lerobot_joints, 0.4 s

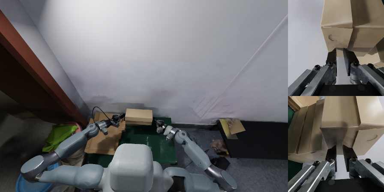R joints -61 17 12 120 -13 15 -10, 474 -121 245, 62 76 -21, 31 1 95, 13. L joints -11 -3 61 -121 1 -14 -1, 490 136 292, 64 -75 -19, -29 0 -96, 13. Camera -42 -33 1224, 63 0 -77, 3 -100 2
{"right_j1.pos": -61.1, "right_j2.pos": 17.3, "right_j3.pos": 11.5, "right_j4.pos": 120.4, "right_j5.pos": -12.6, "right_j6.pos": 14.9, "right_j7.pos": -10.0, "right_grip.pos": 13, "left_j1.pos": -10.8, "left_j2.pos": -2.5, "left_j3.pos": 60.9, "left_j4.pos": -120.6, "left_j5.pos": 1.3, "left_j6.pos": -14.1, "left_j7.pos": -1.0, "left_grip.pos": 13}

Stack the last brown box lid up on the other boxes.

{"right_j1.pos": -53.0, "right_j2.pos": 34.4, "right_j3.pos": 5.8, "right_j4.pos": 108.9, "right_j5.pos": -34.5, "right_j6.pos": 21.8, "right_j7.pos": -2.2, "right_grip.pos": 14, "left_j1.pos": -6.5, "left_j2.pos": -9.9, "left_j3.pos": 63.9, "left_j4.pos": -109.7, "left_j5.pos": 17.5, "left_j6.pos": -15.7, "left_j7.pos": -20.8, "left_grip.pos": 14}
